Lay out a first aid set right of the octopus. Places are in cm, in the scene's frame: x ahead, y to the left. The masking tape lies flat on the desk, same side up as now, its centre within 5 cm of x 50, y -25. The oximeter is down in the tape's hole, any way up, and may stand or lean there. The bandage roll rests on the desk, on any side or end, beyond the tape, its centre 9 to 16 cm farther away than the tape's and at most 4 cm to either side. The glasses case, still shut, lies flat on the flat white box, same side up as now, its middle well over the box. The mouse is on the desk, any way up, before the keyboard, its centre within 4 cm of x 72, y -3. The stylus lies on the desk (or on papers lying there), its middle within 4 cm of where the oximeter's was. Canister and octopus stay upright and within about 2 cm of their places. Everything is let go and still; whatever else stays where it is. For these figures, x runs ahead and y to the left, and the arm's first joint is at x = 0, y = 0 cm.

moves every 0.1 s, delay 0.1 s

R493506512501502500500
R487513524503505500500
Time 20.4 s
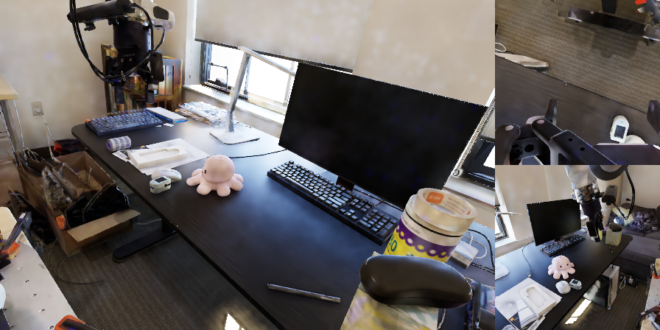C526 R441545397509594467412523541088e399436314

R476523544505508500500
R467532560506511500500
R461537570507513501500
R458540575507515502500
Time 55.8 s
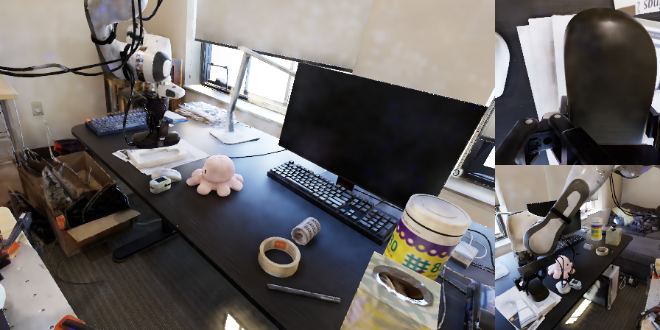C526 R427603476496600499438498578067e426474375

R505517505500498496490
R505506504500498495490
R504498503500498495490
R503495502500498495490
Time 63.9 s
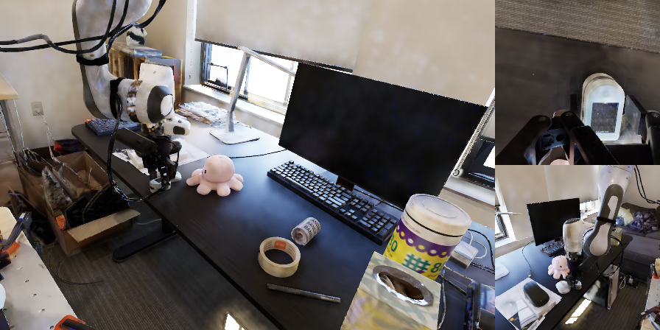C526 R444613427500600499419500559046e432458358

R500501498500500500460
R500500498500500500463
R500500498500500500464
R500500498500500500464
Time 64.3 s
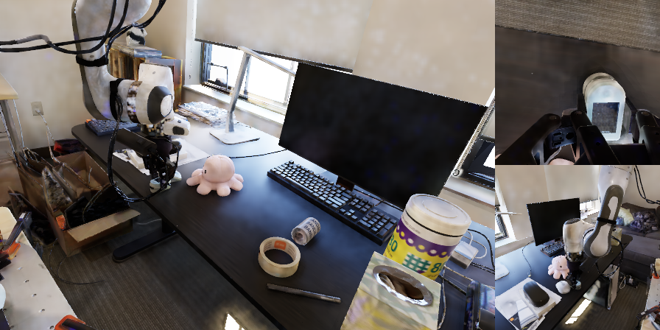C526 R444614427500600500419500559037e432457358

R500500498
R500500498
R500500498
R500500498
R500500498
R509486492500501500490
R518472485500503500490
R539463470500505500490
R555457457499506501490
R566460446499506501490
R569465441498505501490
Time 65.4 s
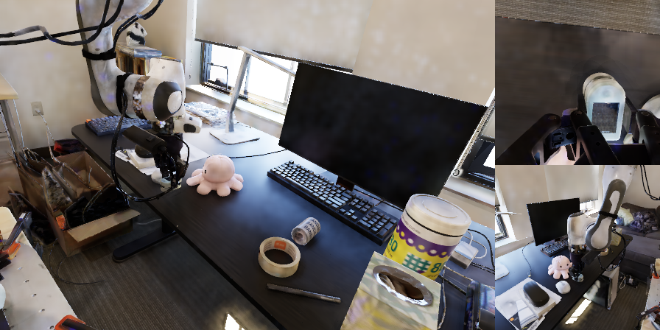C526 R456608421501600501423500564037e433454352

R567473440499505502490
R565478442499505502490
R564482444499505502490
R565483445499505502490
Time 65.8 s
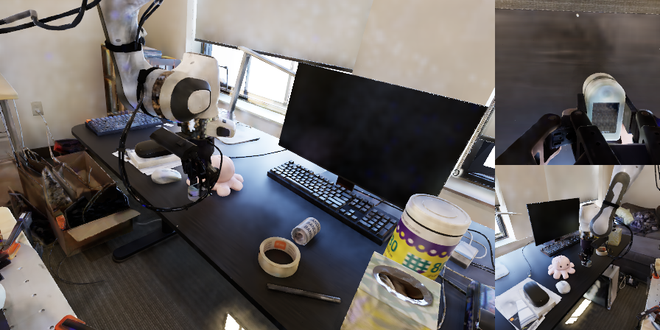C526 R480602404502600501428501569037e437450341

R566484446499505503490
R568484448499505503490
R570485451499505503490
R571488453500505503490
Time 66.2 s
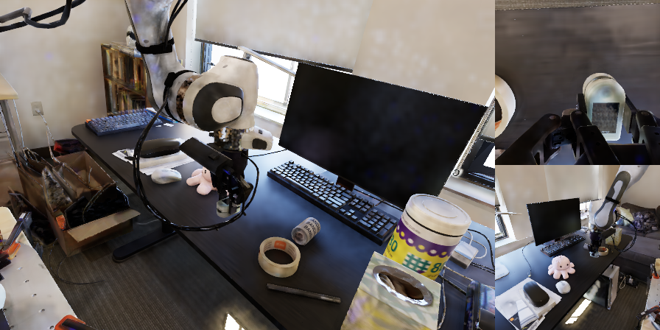C526 R501599387502600500433502574037e442449334

R571495455500504503490
R572503456501503503490
R560516466501502504490
R548526475501500504490
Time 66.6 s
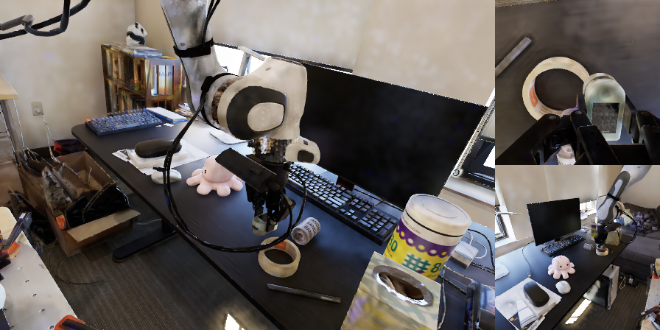C526 R522597370504600498438504578037e448451329

R528523490502499505490
R515515501502498504490
R507506507502498503490
R504498509502499503490
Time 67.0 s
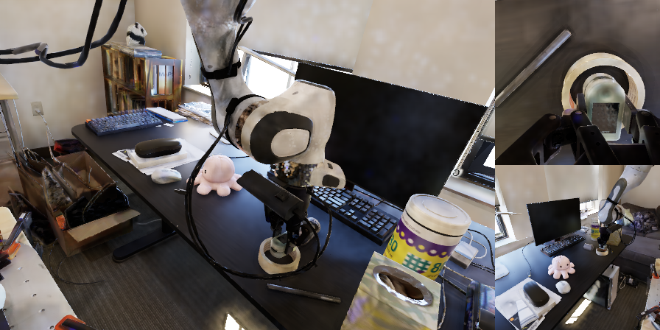C526 R531604364502600498438503579037e456457329

R502495508502499502490
R501495508502499503490
R500497506502499503490
R499498504
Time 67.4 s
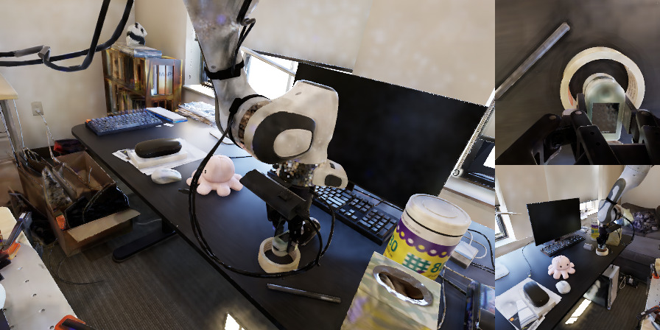C526 R532604366501600499438501578037e456457329

hold
hold
R500501498
hold
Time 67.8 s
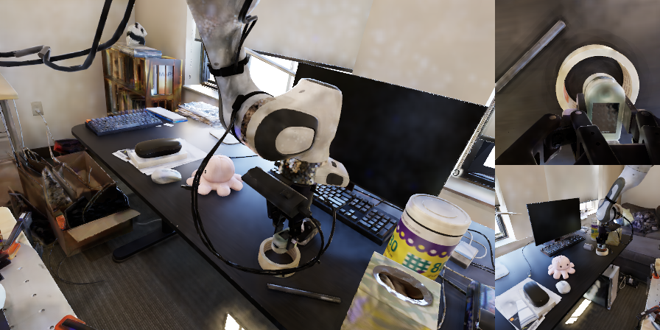C526 R532603366500600500437500578037e456457328

hold
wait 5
R498503499
R497507499
R497511499
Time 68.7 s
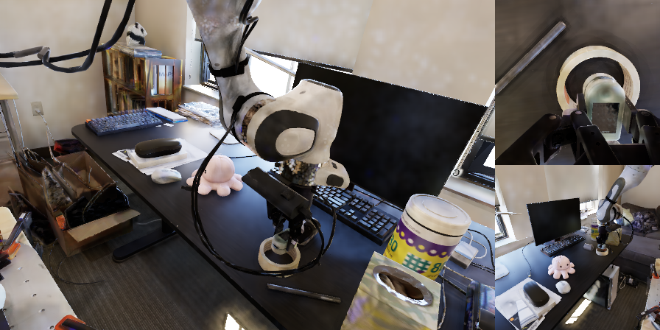C526 R532604366499600500438500578037e457458328

R498515499
R499517500
R502518500
R503519501
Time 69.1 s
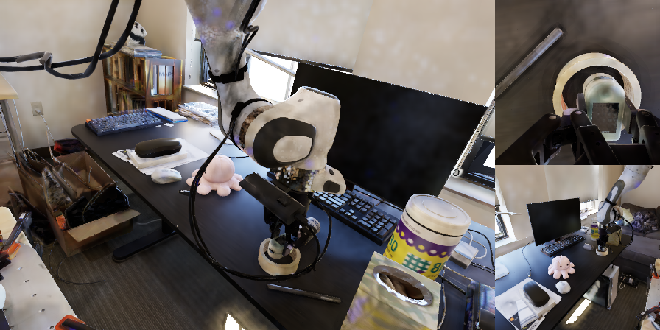C526 R530607366498600500438499578037e458459329

R505519500
R505514500
R505509499499500497490
R506504499499500497490
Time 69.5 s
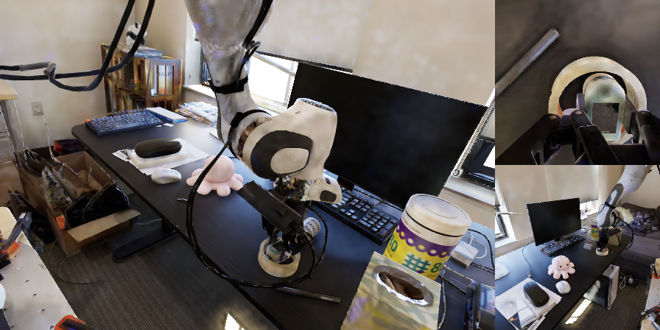C526 R530612366497600500438498578037e461462329

R506501499499500497490
R505500499499500497490
R504500498499500497490
R503501498499499497490
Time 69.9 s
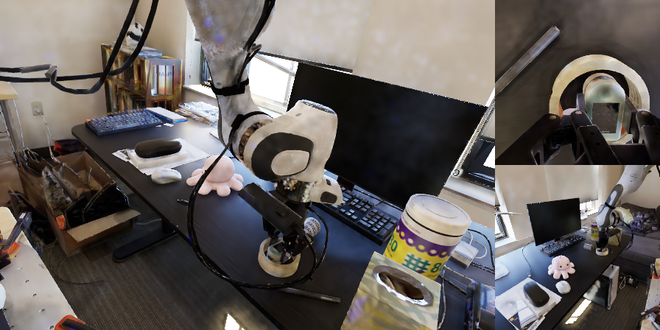C526 R531612366498600501438498578037e461463330

hold
hold
R498501499
R498500499
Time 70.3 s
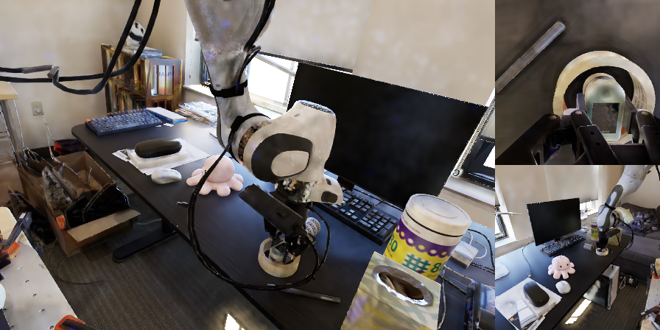C526 R532613366500600500437500578037e461463330

R498499499
R498499499
R499499499
R499498499
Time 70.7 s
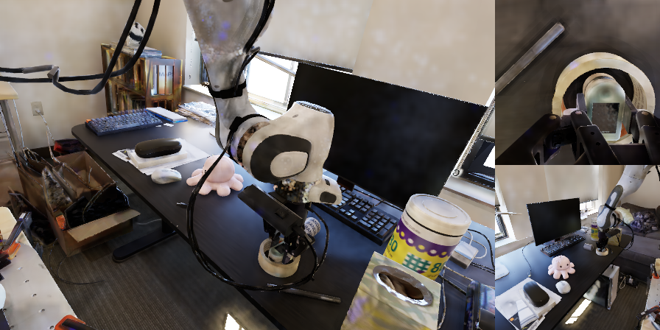C526 R531613366500600500437500578037e461463330

R499498499
R499498500
R499498500
R500498500
R500498500
R500498500
R500498500
R499498500
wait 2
R499500500500500500514
R499500500500500500505
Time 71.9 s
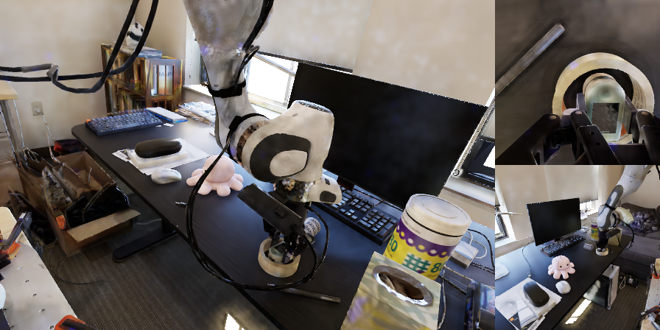C526 R531613366500600500437500578037e461462330

R501485498500511500505
R502470496500521500500
R507458484500532501500
R510451474500540502500
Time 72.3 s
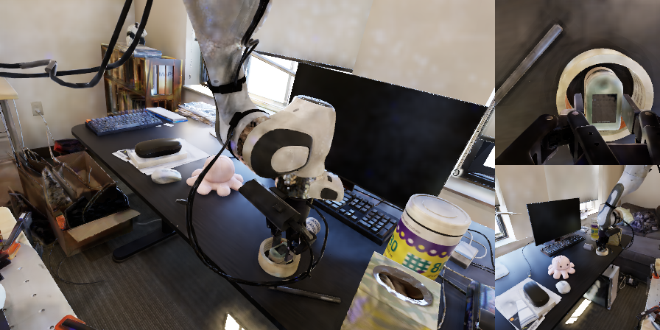C526 R533607365502600500450501587042e458460329

R516462460500544502500
R520476452501545502500
R519491454501541503505
R517501459501536503505
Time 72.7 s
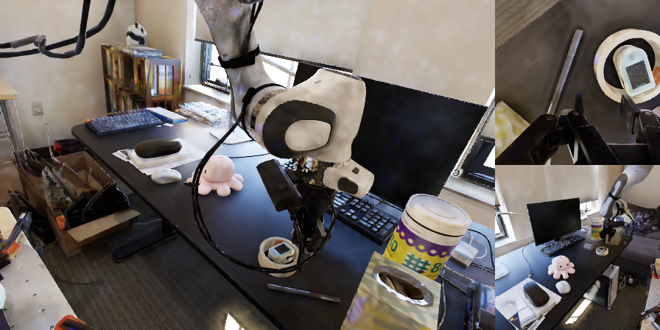C526 R540597351503600499492501600043e454455326

R511505477501524503500
R507505492502514503500
R504505503502507503500
R503506506502503503500
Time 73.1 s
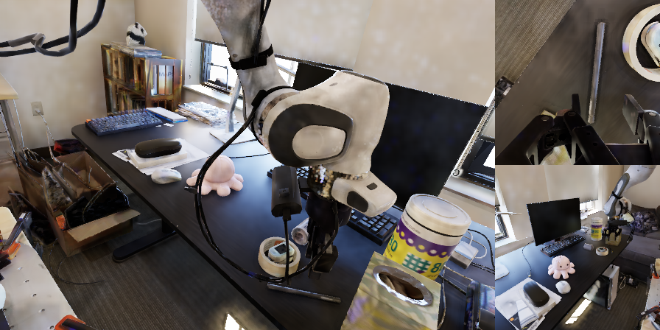C526 R542596343502600498511501599047e454454325

R503506506502502503500
R503506506502501503500
R504506505501501503500
R504505504
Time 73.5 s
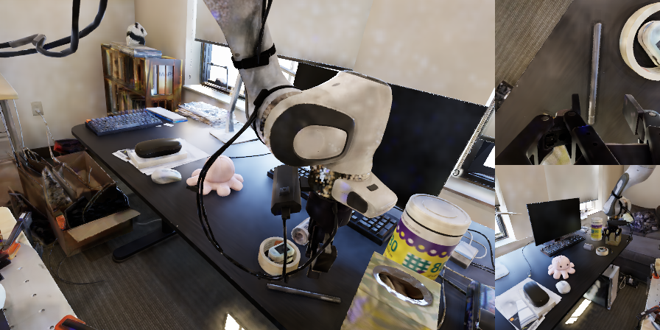C526 R542596344501600499514501599047e454455325

R503504503
R502503502
hold
hold
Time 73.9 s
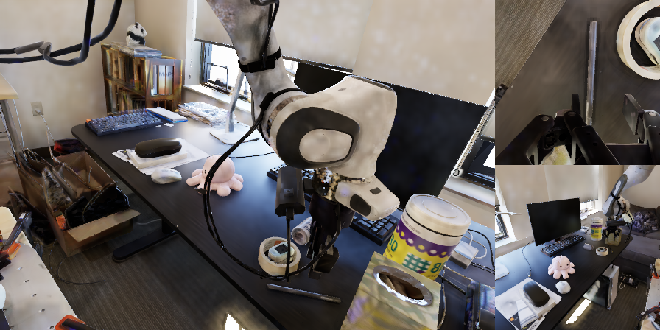C526 R543598345499600499514501599047e456456326

R499498499
R499498499
R499498499
R499498499
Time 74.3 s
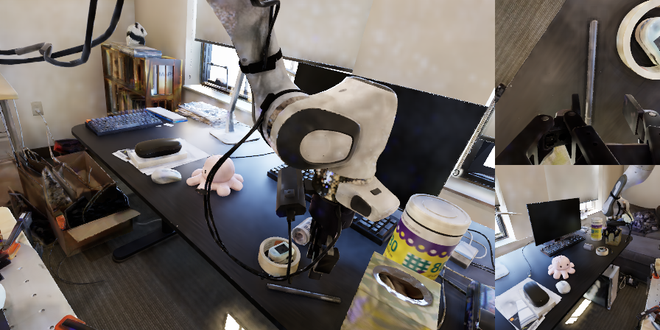C526 R543598345499600499513501599047e456456326

R499498499
R499498499
R499498499
R499498499
R499498499
R498498499
R498498499
R498498499
R498499499
R498500499
R498500499
R498501499
hold
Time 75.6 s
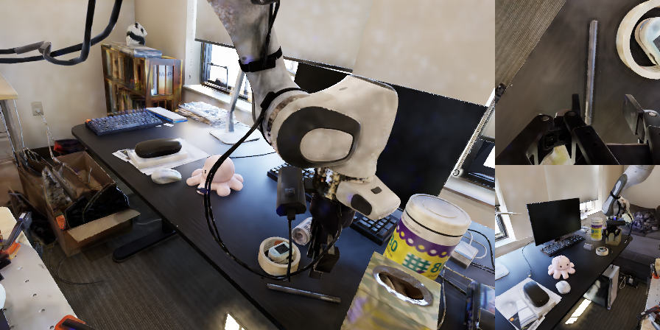C526 R543598345499600499513501599047e456456326

hold
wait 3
R500513500
R499527500
R500539500
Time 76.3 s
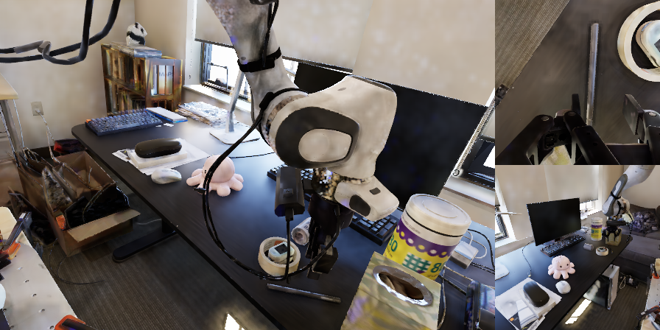C526 R542598345499600499513501599047e456457326

R503549501
R506552501
R507550502
R509536504
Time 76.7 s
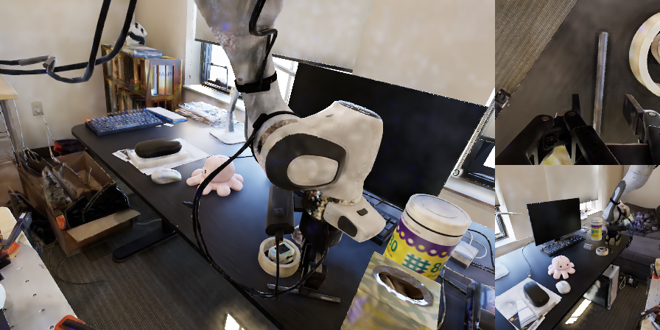C526 R540609344498600499514501599047e460460327

R512524505
R513513506
R512509507
R511508506
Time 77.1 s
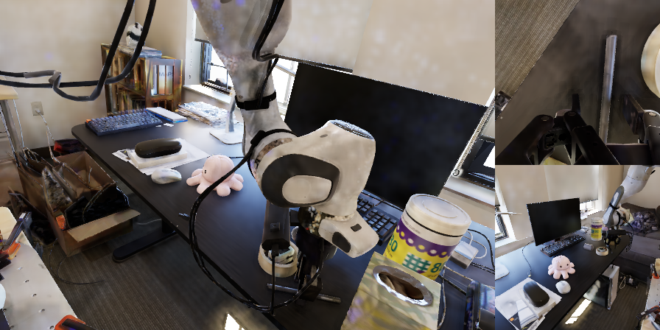C526 R540614343498600498514502599047e463464328

R510508506
R508509505501499499460
R506508504501499499460
R503506502501500499460
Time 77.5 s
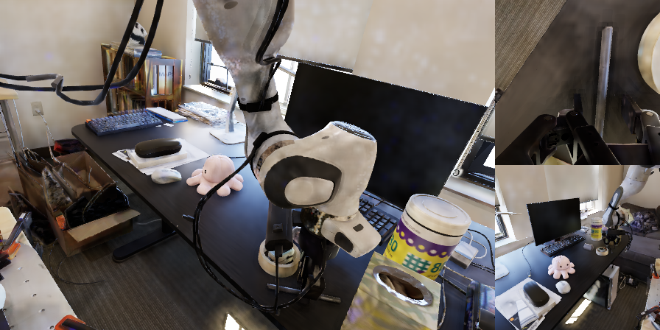C526 R542615344499600499513501599039e464465328

R501503500501500500467
R500500499501500500476
R499500498500500500486
R499500499500500500492
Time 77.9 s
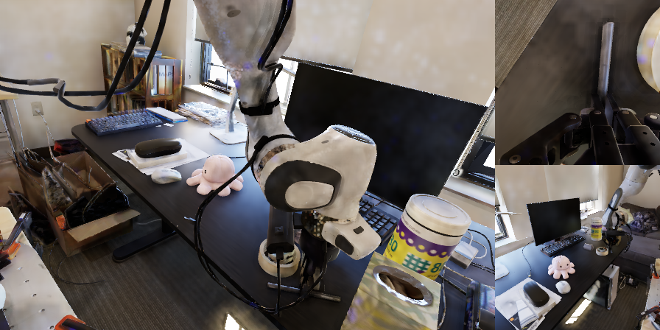C526 R543617345500600500513500599009e465467329

R498500499500500500492
R498500499500500500492
R498500499
R498500499
R498500499
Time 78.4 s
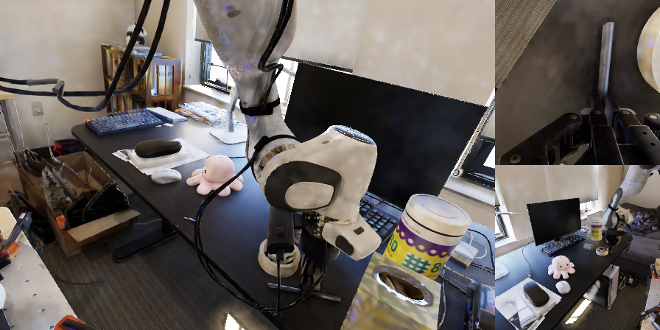C526 R543616345500600500513500599009e465466328

R498500499
R498500499
R498500499
R498500499
R496481500500501500492
R494462502500502500492
R482441512500504500492
R469424521500505501492
R449426534499507502492
R434434544499507502492
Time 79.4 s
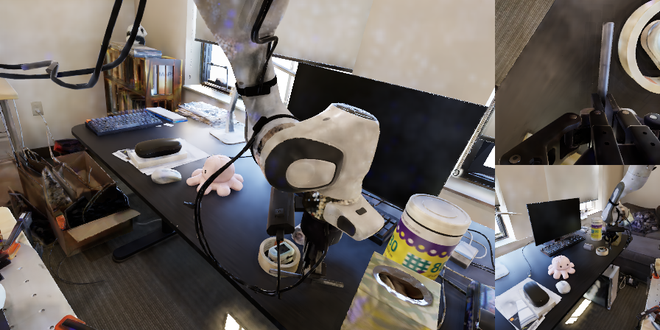C526 R541606348501600501515499599009e459460328

R423453549498507502492
R418469549498507502492
R418483548497507501492
R421490546498507501492
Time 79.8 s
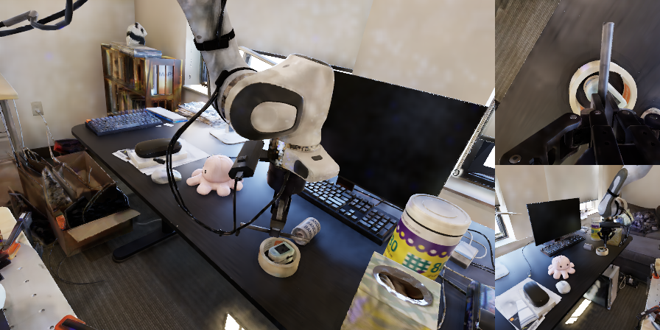C526 R522594365499600502520499598009e444449330

R425494547498507499492
R428496547499508498492
R430497548499508498492
R431497548499508498492
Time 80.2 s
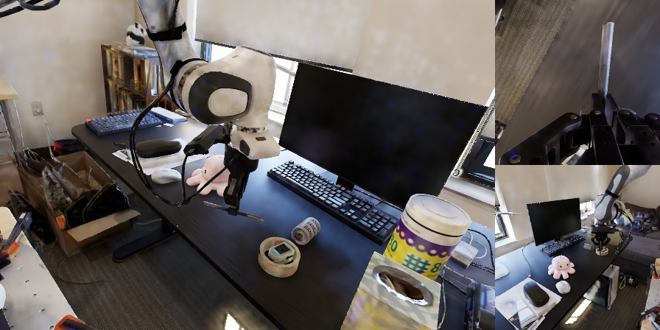C526 R499595381498600501525500597009e435446334

R432496549499507498492
R433496549499507498492
R434498550499507498492
R435500550499508498492
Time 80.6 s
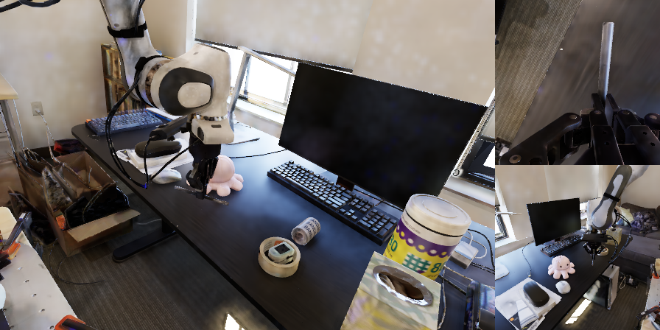C526 R478597397498600500530500595009e430445338

R437506549499508498492
R439512549499508498492
R448522544499506498492
R456528542499504499492
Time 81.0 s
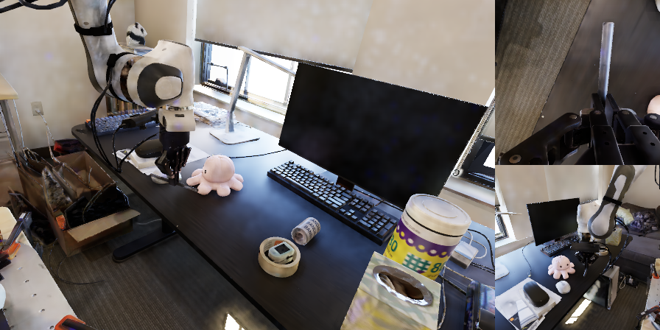C526 R457599411498600500535500594009e425446344

R472536533499503499492
R484541525499503499492
R496539517499503498492
R503535511499502498492
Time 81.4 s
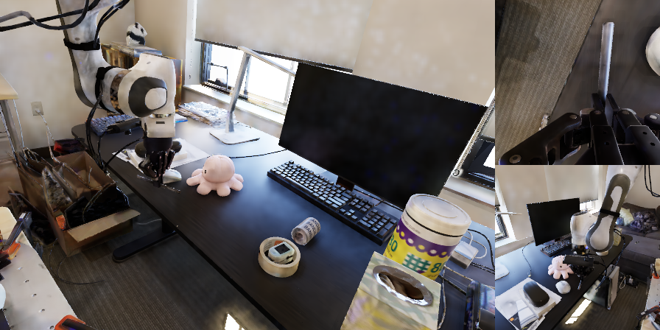C526 R446609419498600500536501593009e425452353

R506522509499502498492
R507511508499502498492
R507502508500502497492
R506498507500501497492
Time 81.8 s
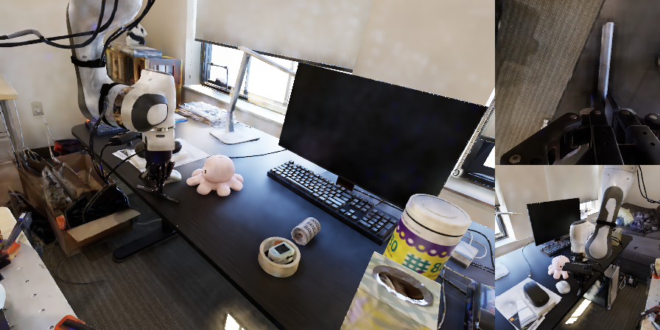C526 R445616420497600500537501593009e427457359

R505498505499501497492
R504498505
R503499504
R502499502
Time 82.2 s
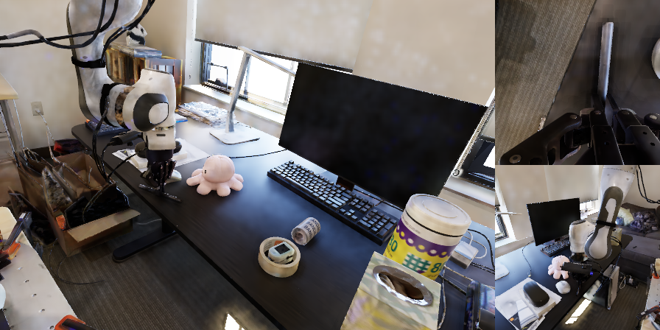C526 R446616421499600500537500593009e427457360

hold
R501500498
R501500498
hold
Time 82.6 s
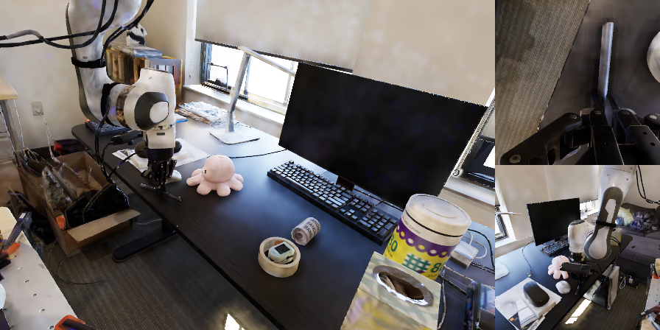C526 R447616421500600500538500592009e426457360

hold
hold
hold
R499500500501500500522
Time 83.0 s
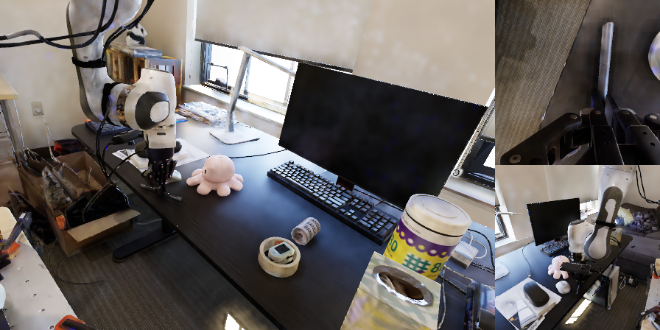C526 R447616421500600499538501592009e426457360

R499500500501500500522
R499482501501489500521
R499465503501477501511
R498446512500465501512
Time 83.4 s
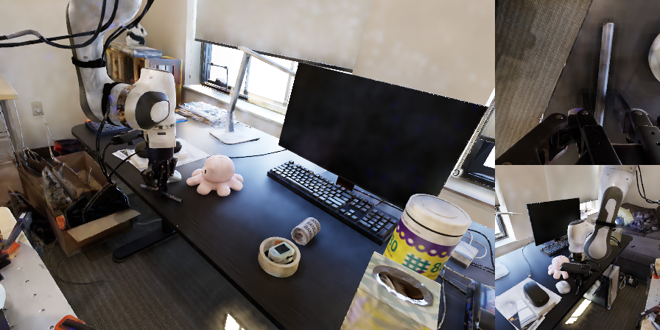C526 R447615422500600499534501594029e426456359

R499431520500457501509
R499442537501453500537
R498459551501450500531
R496482553500455500540
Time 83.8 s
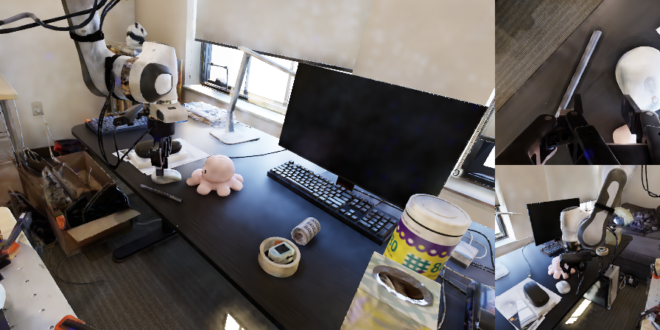C526 R446600430500600499494501600048e425451353

R496499552500460501532
R498508537499473502523
R500511522499484502514
R501509511500492502505
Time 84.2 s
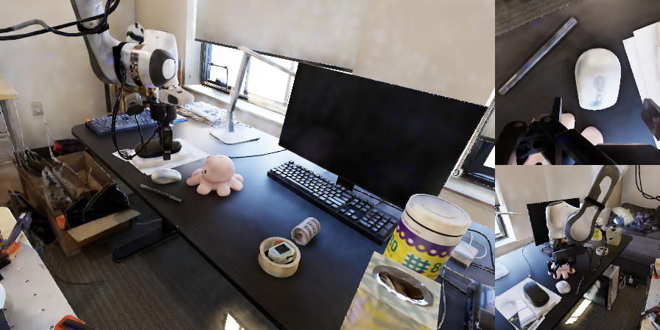C526 R445596443502600500459501591082e426453356

R501505505500495502500
R500501503500496502500
R500499502500497502500
hold
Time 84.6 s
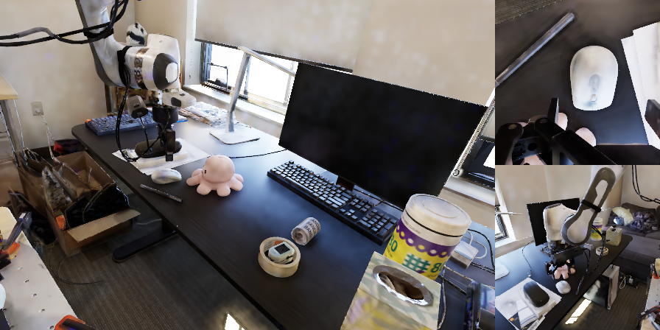C526 R445598445501600499455501589085e427456358

hold
hold
R498501500
R498501500
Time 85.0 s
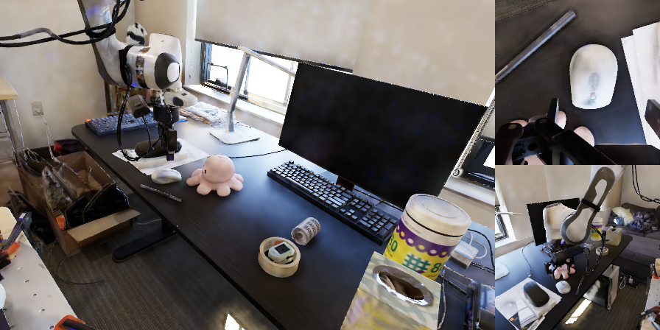C526 R445597445500600499454501589085e428456357

hold
hold
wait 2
R500514500
R500527499
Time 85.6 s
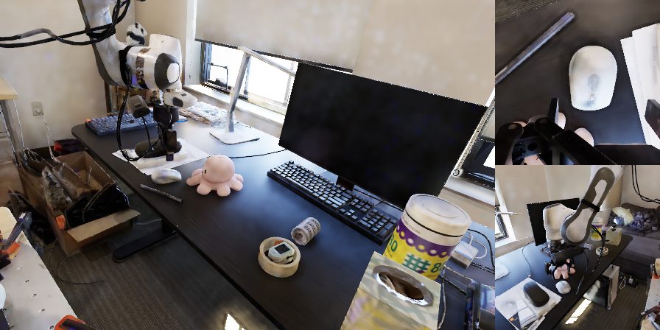C526 R445598445500600499454501589085e429457358

R500539500
R502546503
R504546505
R504543506502499497500
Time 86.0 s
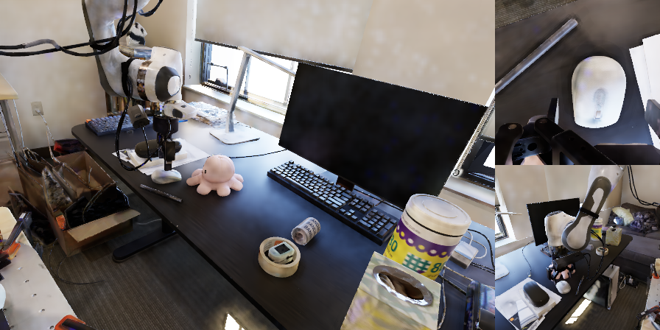C526 R444607443497600497455501589085e431460362

R504529506502499496500
R504517507502499496500
R504507507503500496500
R504501506503500496500
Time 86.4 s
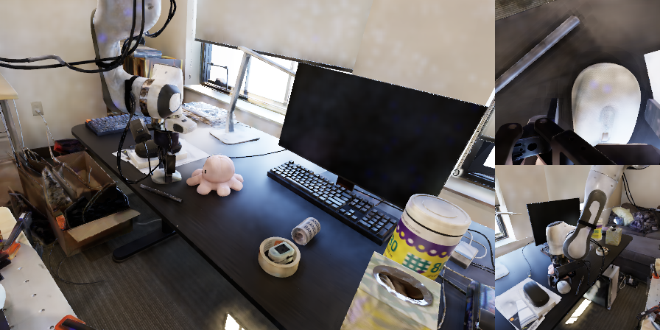C526 R444616443496600497454501589085e433466366

R504500504502500496500
R504501503502500496500
R503501502501500497460
R501501501501501498460
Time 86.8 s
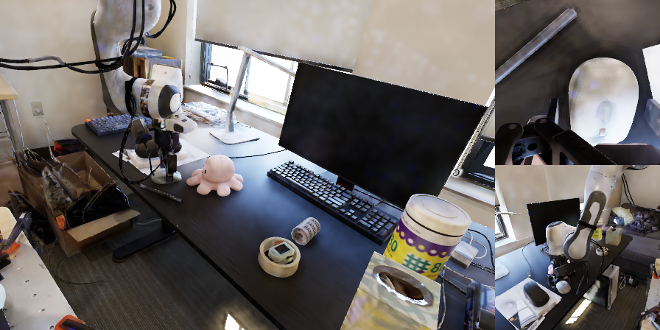C526 R445616445499600499454501589083e432466367

R500501499501501499460
R500501499500500500460
R500501498500500500460
R500501497500500500460
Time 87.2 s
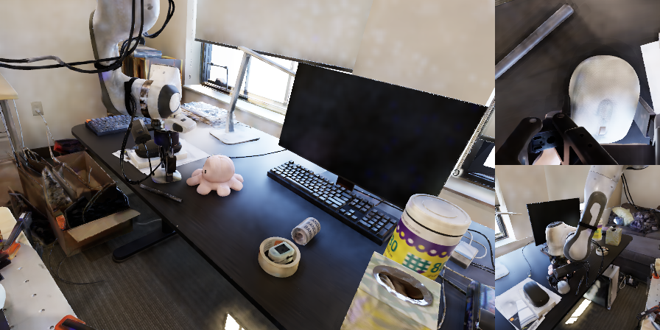C526 R445616445500600500454500589062e432466367

R500501497500500500460
R500501497
R500501497
R500501497
R500501497
R500501497
R501480497500498500490
R502460497500497500490
R508434497500495500490
R512413494499493501490
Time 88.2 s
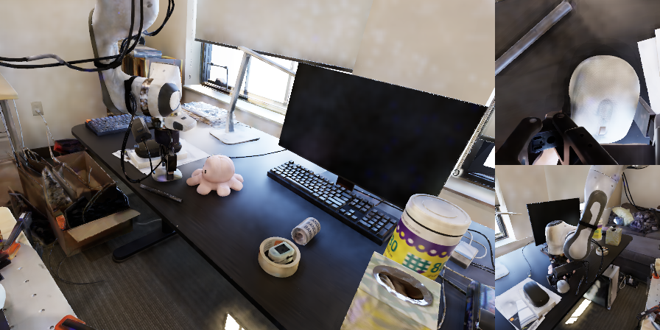C526 R446613447501600501453500589062e431464365

R522403490498492502490
R530402486498492502490
R543414484498492502490
R552427485498492503490
